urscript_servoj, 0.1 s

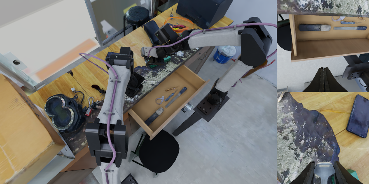R joints 13 92 59 -20 -18 -43, 385 -197 140, 48 43 -76, 82 -53 22, 24. L joints -47 129 124 -81 20 -54, 269 -27 166, -20 -29 -94, 14 -96 26, 0. Camera 44 180 764, 34 -30 -89, -67 -74 0
servoj([0.2275, 1.6072, 1.0242, -0.3445, -0.3166, -0.7450]) # right
rq_move(186) # right
servoj([-0.8155, 2.2459, 2.1713, -1.4178, 0.3439, -0.9375]) # left
rq_move(255) # left

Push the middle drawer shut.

servoj([0.1667, 1.9462, 1.4858, -1.0480, -0.0603, -0.9521]) # right
rq_move(208) # right
servoj([-1.0200, 2.2115, 2.2173, -1.5451, 0.0107, -0.6823]) # left
